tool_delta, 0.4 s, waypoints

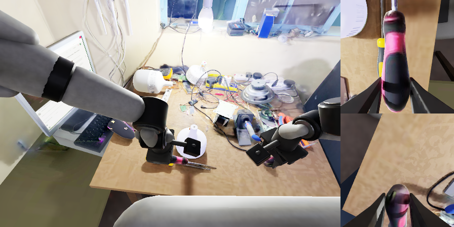R 309 473 254, 4 100 -6, -39 7 92, 30. L -22 484 276, 6 99 12, -14 13 -98, 33. Base. Camera 617, 0 72 70, 100 0 0

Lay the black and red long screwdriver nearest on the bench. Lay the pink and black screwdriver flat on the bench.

R506497500502502517470 L494508545499499499467 B500500500
